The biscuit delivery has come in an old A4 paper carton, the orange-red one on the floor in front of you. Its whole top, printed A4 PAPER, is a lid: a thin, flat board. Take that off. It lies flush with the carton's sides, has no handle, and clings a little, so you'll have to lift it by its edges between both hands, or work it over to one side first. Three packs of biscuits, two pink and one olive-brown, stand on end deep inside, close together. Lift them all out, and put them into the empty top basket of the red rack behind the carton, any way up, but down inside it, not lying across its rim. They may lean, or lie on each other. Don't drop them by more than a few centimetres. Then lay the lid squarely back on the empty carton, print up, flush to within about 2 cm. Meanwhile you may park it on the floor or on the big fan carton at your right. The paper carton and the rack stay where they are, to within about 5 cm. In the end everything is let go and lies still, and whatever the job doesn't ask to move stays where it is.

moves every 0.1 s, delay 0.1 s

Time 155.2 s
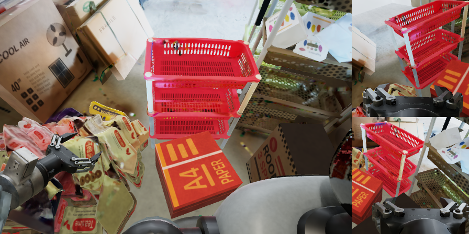C556 R670615326456559568572478566090e671588192 L446646317530557576582524449090e444594172

R473528498504492492493 L519521499503508507493
R473528498505492492494 L519522499503508507494
R472526499506491493500 L519521499503509507500
R472526499505491493493 L519521499502509507493
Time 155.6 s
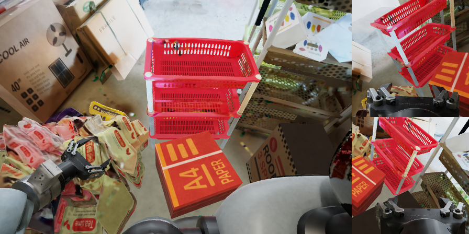C556 R660626325455560567560464572083e668589189 L452655317532557575573536441083e444594173

R473526499505491492494 L519521499503508507494
R473526499506491492500 L520520499503508507495
R473526499506491493494 L520521499503509507493
R472526499505491493494 L520520500503509507494
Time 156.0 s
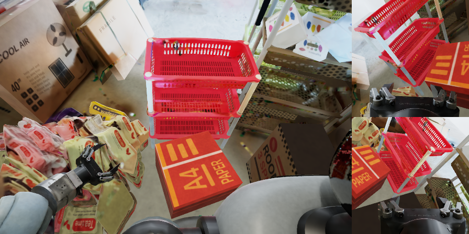C556 R650637325455560566545452575077e666591187 L459664316535558574560547435076e442594174

R474524499505492493500 L517520499503508506500
R474524499505492493493 L517519499503508507493
R473525499505491492494 L517521499503508507494
R472525499505491492500 L519520499503509507500
